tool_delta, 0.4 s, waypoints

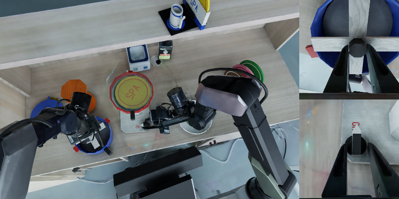R -6 761 184, -83 56 -10, -13 0 99, 26. L -226 714 140, -5 100 8, 84 -1 54, 22. Camera 792, 0 93 36, 100 0 0

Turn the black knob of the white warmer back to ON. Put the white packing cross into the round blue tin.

R497499484500499500501 L500500500500500500488
